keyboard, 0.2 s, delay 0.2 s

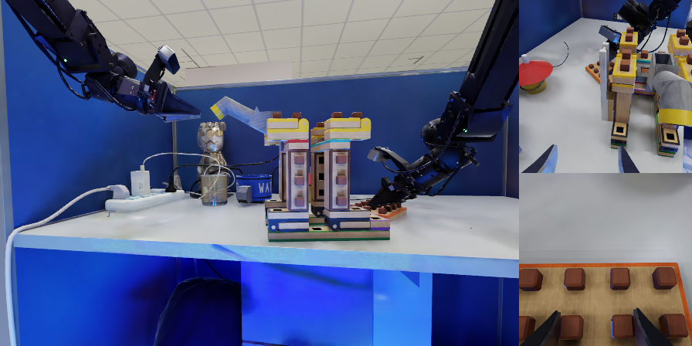R 270 95 546, -55 61 57, 72 1 69, 46. L -130 -103 489, 95 26 18, 19 0 -98, 37. Camera 124, 0 4 100, 100 1 0

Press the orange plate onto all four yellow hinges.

R> a1 r14 x15
